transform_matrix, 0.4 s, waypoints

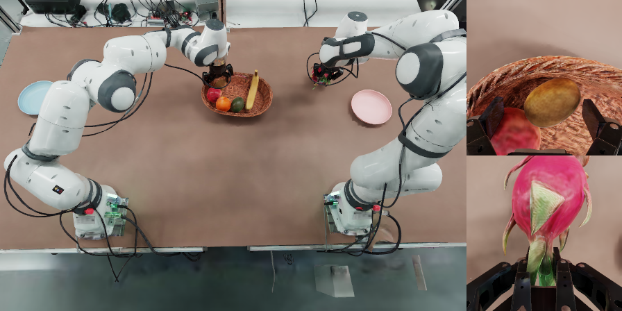R 546 -471 107, -3 2 -100, -23 -97 -1, 27. L 568 26 56, -1 1 -100, 40 -91 -2, 85. Camera -233 -20 1101, 37 -2 -93, -2 -100 1
right matrix: 0.972 -0.235 -0.026 0.546 -0.235 -0.972 0.016 -0.471 -0.029 -0.010 -1.000 0.107; gripper: 0.027
left matrix: 0.915 0.405 -0.007 0.568 0.405 -0.914 0.015 0.026 0.000 -0.016 -1.000 0.056; gripper: 0.085

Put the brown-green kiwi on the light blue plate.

right matrix: 0.972 -0.235 -0.004 0.548 -0.235 -0.972 0.002 -0.475 -0.005 0.000 -1.000 0.091; gripper: 0.000
left matrix: 0.925 0.381 0.002 0.571 0.381 -0.925 -0.003 0.019 0.001 0.004 -1.000 0.040
